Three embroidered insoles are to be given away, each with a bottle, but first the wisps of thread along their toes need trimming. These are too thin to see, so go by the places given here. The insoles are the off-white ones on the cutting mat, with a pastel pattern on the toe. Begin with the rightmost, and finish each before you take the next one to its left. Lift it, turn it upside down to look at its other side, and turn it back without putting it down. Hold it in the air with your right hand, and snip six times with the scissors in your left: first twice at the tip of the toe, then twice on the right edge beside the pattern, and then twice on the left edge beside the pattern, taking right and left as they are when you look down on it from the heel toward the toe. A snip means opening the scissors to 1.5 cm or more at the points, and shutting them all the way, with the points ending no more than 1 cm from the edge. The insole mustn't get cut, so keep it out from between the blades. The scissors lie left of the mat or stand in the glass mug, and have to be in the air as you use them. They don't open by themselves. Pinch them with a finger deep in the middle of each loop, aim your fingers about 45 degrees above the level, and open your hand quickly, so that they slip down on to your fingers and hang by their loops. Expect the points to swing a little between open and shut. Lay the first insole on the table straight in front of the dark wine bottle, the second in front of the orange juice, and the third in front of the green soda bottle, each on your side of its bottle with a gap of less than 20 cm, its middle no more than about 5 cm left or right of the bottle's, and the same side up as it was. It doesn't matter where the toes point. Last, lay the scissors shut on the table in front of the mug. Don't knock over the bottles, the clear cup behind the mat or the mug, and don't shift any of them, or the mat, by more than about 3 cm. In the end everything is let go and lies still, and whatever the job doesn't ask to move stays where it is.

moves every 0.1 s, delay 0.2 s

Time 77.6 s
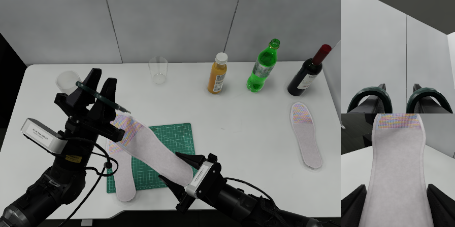C562 R497648294419520555556498583060 L470588315548441565581502442027

L500500500500500500482
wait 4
R504501507 L500500501500500500525
R508503514 L500500500500500500525
R512505521 L500500500500500500519
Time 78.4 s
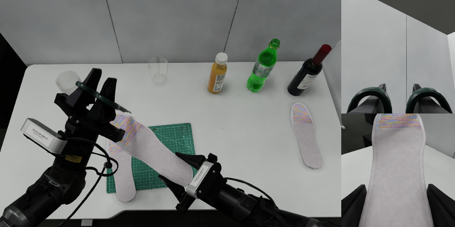C562 R497648294419520555556498583060 L470589315548441565581502442031

R514508524
R511508517
R511504514
R511499514
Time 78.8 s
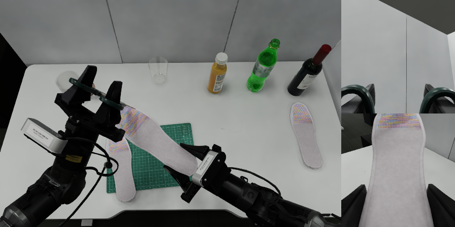C562 R501649301419520555556498583060 L470589315548441565581502442049

R512498514
R509496511
R507495510
R506494509
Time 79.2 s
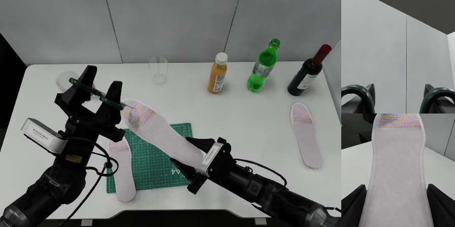C562 R504650305419521555556498583060 L470589315548441565581502442049

R506494508
R505495507
R505495507
R505495508
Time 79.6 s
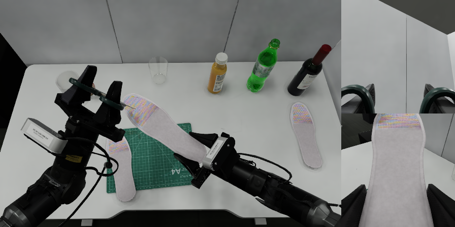C562 R507649308419521555556498583060 L470589315548441565581502442049

R504496506
R502497503
R501498501
R501498501
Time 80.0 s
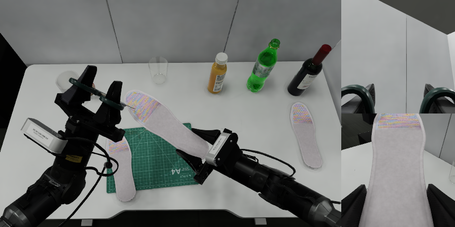C562 R508648309419521555556498583060 L470589315548441565581502442049

R501498501
R501498501
R501498501
hold
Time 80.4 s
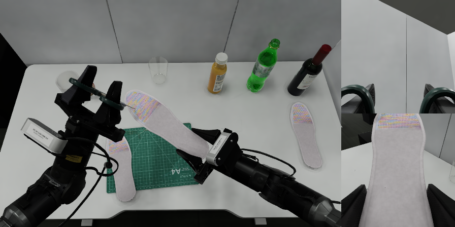C562 R508648309419520555556498583060 L470589315548441565581502442049

hold
hold
hold
R501499500
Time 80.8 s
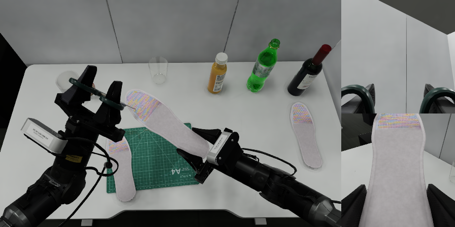C562 R508648309419520555556498583060 L470589315548441565581502442049

R502498500
R501497499
R501497499
R501497499
R501497499
R501497500
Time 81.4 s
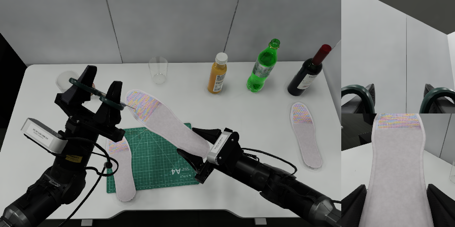C562 R508648309419520555556499583060 L470589315548441565581502442049

R501498500
hold
hold
hold
hold
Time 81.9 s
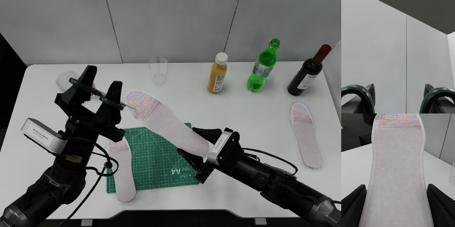C562 R508647309419520555556499583060 L470589315548441565581502442049

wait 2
L500500500500500500460
L500500500500500500460
L500500500500500500472
L500500500500500500482
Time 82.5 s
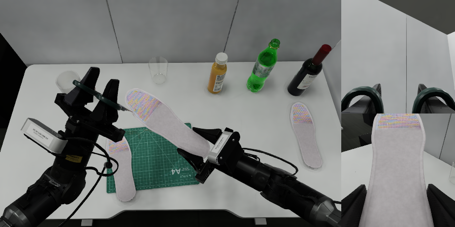C562 R508647309419520555556499583060 L470589315548441565581502442027

L500500500500500500482
L500500500500500500482
L500500500500500500525
L500500500500500500525
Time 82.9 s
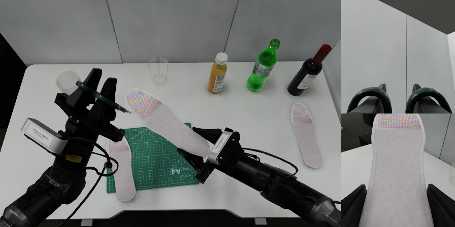C562 R508647309419520555556499583060 L470589315548441565581502442026

L500500500500500500519
hold
hold
hold
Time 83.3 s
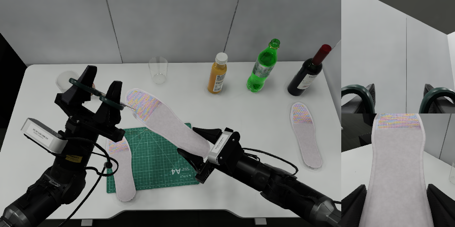C562 R508647309419520555556499583060 L470589315548441565581502442049

hold
L500500500500500500460
L500500500500500500460
L500500500500500500472
L500500500500500500482
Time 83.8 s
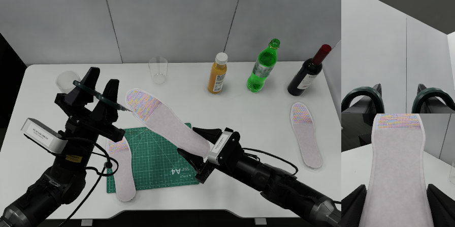C562 R508647309419520555556499583060 L470589315548441565581502442026

L500500500500500500482
L500500500500500500482
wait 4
R504504505
R509508511
R509513518498502504490
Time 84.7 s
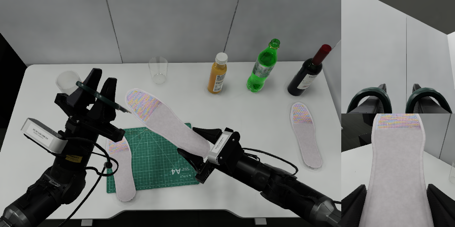C562 R509647310419520556556498583060 L470589315548441565581502442026

R506518521495504508490
R500521523492509511490
R497520525491514512490
R498523525491518510490
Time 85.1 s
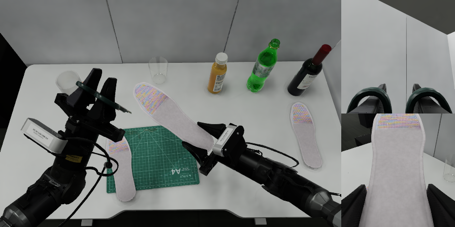C562 R512652316421518559560504580060 L470589315548441565581502442026

R500527524491520508490
R506533522491521504490
R510537520491522501490
R515540516492522498490
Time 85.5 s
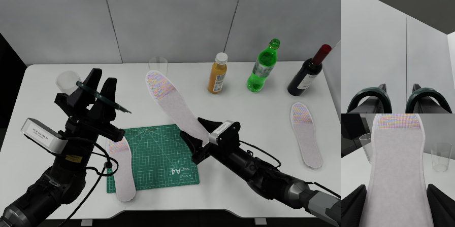C562 R513661325434518573575519564060 L470589315548441565581502442026

R518541513493522495490
R514529508496515496490
R517529504496514494490
R519532502495515492490
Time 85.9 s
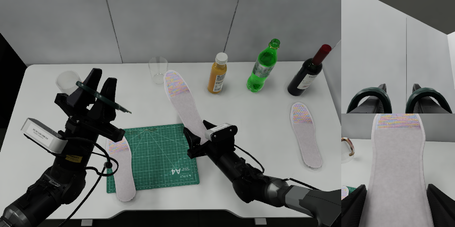C562 R518673329453527584588522542060 L470589315548441565581502442026

R515527500496512493490
R520530498495513491490
R523532496495514490490
R519526496496511491490
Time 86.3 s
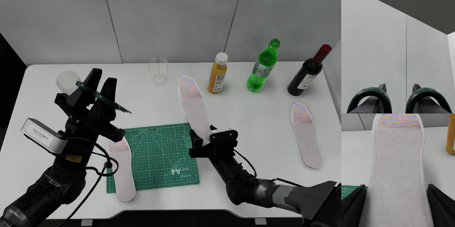C562 R522680329466534588594518530060 L470589315548441565581502442026

R523528494496512489490
R526530491495513487490
R521524492496510489490
R522527491496510489490
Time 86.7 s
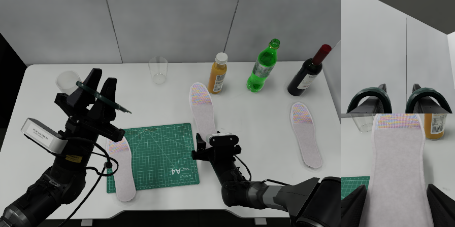C562 R529689328483542589599509514060 L470589315548441565581502442026

R522530491496510489490
R517537494498507491490
R512540498499504493490
R505533501501502497490
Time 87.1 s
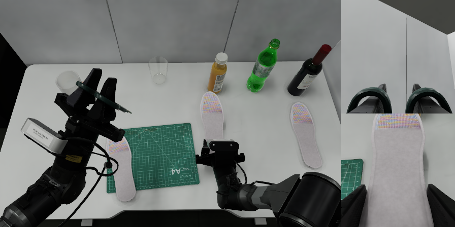C562 R536699325498549587600499503060 L470589315548441565581502442026

R501524502
R498516502
R498513502
R498508501502499500514
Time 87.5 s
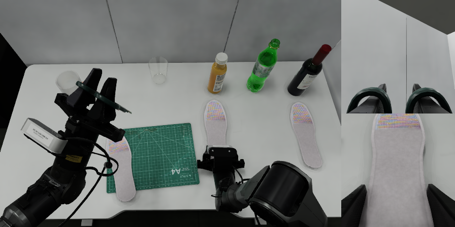C562 R537708325501550587600497501060 L470589315548441565581502442026

R498504501501499500513
R499502500501499499511
hold
hold
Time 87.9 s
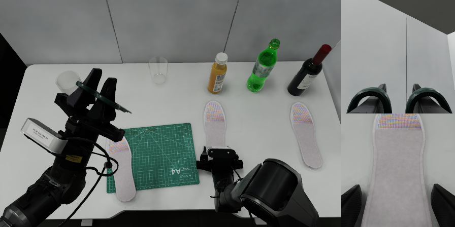C562 R537710325500549587600497501071 L470589315548441565581502442026

hold
R500492500
R499483499
R492469499501499500500
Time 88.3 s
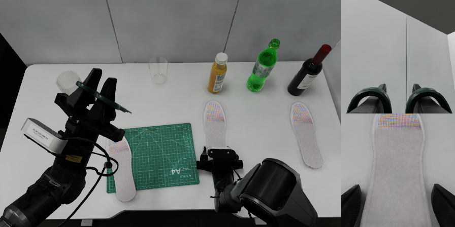C562 R537710325500549587600497501071 L470589315548441565581502442026

R487462498500498499500
R474471497500497499506
R464483498501496499506
R460491498501495499500
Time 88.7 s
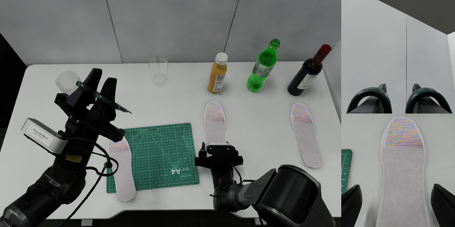C562 R533699326499546589600496503074 L470589315548441565581502442026

R458495496501495499500
R458500494500495499500
R457501492500495499500
R456502490500495499500
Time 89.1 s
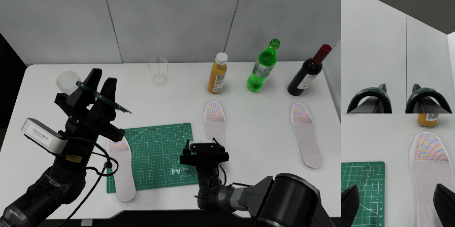C562 R519696327494543590600496508076 L470589315548441565581502442026

R456502488500494499500
R457502487500494499500
R458501484500495499500
R458501482499495499500
